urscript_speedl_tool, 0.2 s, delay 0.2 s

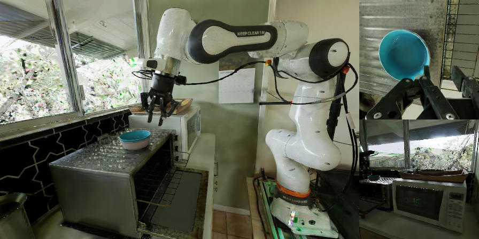R -93 115 492, -28 96 8, 93 29 -24, 40. Camera 476, -1 22 97, 100 4 0

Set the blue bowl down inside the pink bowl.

speedl(in_tool([0.002, -0.001, 0.007, 0.00, 0.00, 0.00]), a=5)
rq_move(141)
